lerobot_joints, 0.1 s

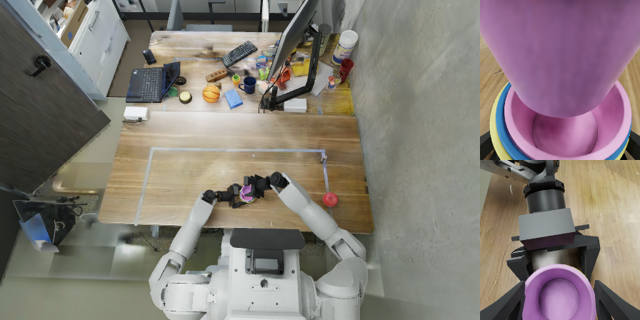R joints -20 -31 43 106 2 -38 61, 456 47 132, -2 71 -71, 100 -1 -3, 57. L joints -2 28 -22 -92 6 1 58, 454 54 21, 15 -92 -37, -99 -17 0, 79. Camera 74 52 1414, 39 2 -92, 3 -100 -1
{"right_j1.pos": -20.0, "right_j2.pos": -30.5, "right_j3.pos": 43.0, "right_j4.pos": 105.9, "right_j5.pos": 1.9, "right_j6.pos": -38.4, "right_j7.pos": 60.7, "right_grip.pos": 63, "left_j1.pos": -2.2, "left_j2.pos": 27.8, "left_j3.pos": -22.5, "left_j4.pos": -91.9, "left_j5.pos": 6.0, "left_j6.pos": 0.9, "left_j7.pos": 57.8, "left_grip.pos": 88}

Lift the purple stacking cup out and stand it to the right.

{"right_j1.pos": -19.5, "right_j2.pos": -31.0, "right_j3.pos": 42.4, "right_j4.pos": 106.4, "right_j5.pos": 1.6, "right_j6.pos": -38.8, "right_j7.pos": 60.3, "right_grip.pos": 52, "left_j1.pos": -2.2, "left_j2.pos": 27.8, "left_j3.pos": -22.5, "left_j4.pos": -91.9, "left_j5.pos": 6.0, "left_j6.pos": 0.9, "left_j7.pos": 57.8, "left_grip.pos": 79}
